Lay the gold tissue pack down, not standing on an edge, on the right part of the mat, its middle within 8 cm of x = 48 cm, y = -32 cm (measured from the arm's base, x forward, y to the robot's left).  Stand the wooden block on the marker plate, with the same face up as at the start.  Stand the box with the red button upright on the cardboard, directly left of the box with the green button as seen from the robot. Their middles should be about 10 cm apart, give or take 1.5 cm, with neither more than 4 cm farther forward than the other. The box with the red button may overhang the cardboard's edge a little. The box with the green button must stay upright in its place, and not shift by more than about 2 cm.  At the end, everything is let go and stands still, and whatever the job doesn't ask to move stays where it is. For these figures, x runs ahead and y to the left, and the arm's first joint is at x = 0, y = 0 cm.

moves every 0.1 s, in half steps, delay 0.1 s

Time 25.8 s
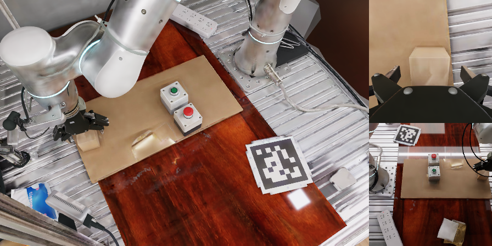C563 R426714343500600500594500534096e514556394

R503516505
R501512502
R501506502
R503500505
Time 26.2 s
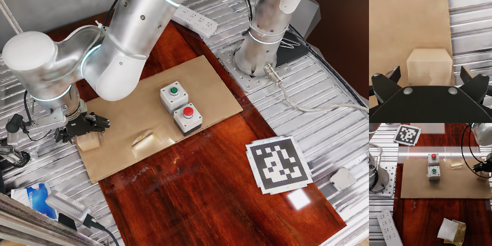C563 R426716343500600500594500534096e513557393

R501494502500502500460
R501490502500502500460
R501488502500500500460
R502488501500500500460
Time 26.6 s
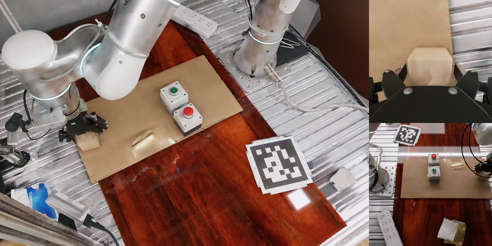C563 R426715344500600500594500534060e514557394

R502490501500500500460
R502490501500500500460
R502488501500500500460
R500488500500500500460
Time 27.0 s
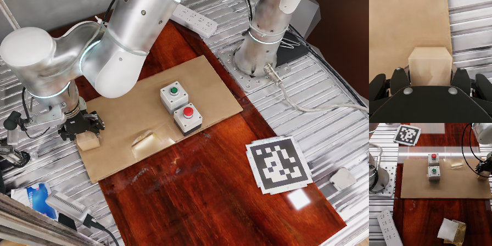C563 R426713344500600500594500534058e514555395

R500478500
R501470498
R514452494
R531440492
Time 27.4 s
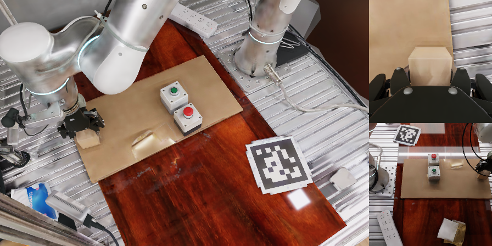C563 R427710345501600500594499533058e516553396

R544444490
R549452489
R533474495
R515490498
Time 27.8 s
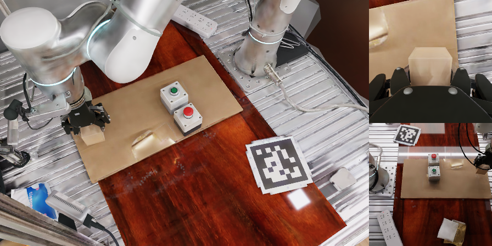C563 R434700343500600500594500533058e522547399

R504498501
hold
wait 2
R513500491e505498497
R543502466e518494488
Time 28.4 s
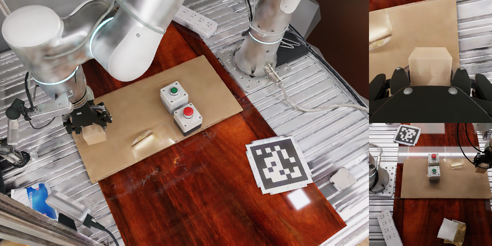C563 R435700343500600500594500533058e524546399

R586506431e537488479
R636508401e556482472
R684510385e573476470
R725512386501492498490e587472472
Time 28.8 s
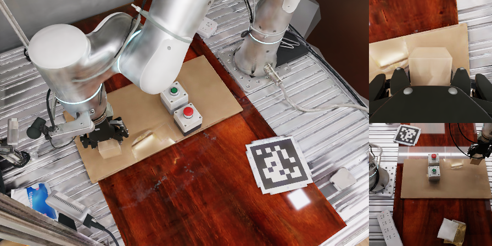C563 R456701327500600499595501530058e534543395

R757514397501490498490e597470479
R780516419502492499490e603468487
R793518449502490499490e604470500
R792518482502488499490e602470514
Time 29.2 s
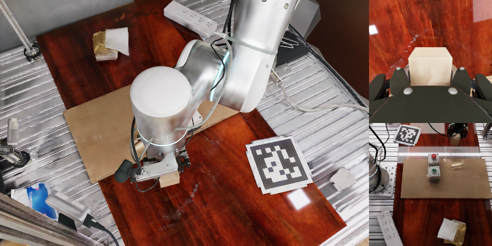C563 R506703309500600499596501529058e551538393

R779518518502490499490e595472524
R759518546502490501490e584474534
R731518567502490501490e572476541
R697516582504488501490e557480541
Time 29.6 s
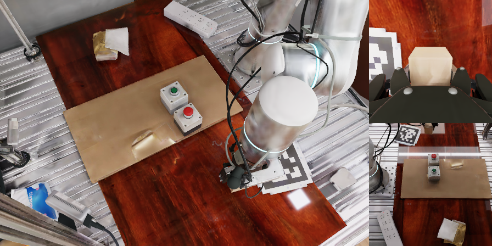C563 R550706311500600499596500529058e566533396

R661514585504490501490e545484540
R625510574502492501490e532488536
R589508562500494500490e521490529
R551506541e512494518
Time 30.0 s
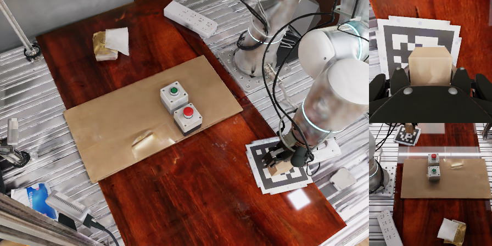C563 R581708326500600499595500532058e574530403

R521504522e506498508
R504502507
hold
hold
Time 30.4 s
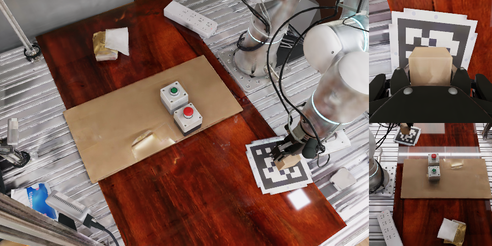C563 R583708329500600500594500533058e575530404

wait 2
R500512500
R500524500
R498534506
R497536510
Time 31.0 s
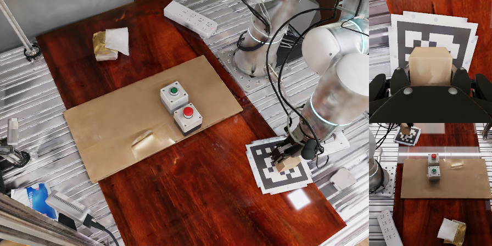C563 R584711328500600498594500533058e576531402

R498532508
R498524508
R498518506
R499510504502500501539
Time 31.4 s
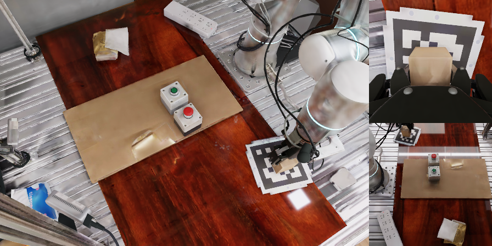C563 R584715328500600499594500533058e578533397

R497506503502500501539
R500502500500500500539
R501500498500500500531
R500502500500500500516
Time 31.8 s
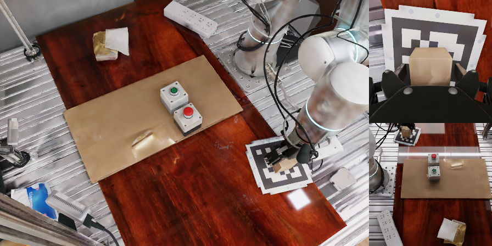C563 R584716329500600500594500534094e579533396

hold
hold
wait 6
R500478500
R500458500
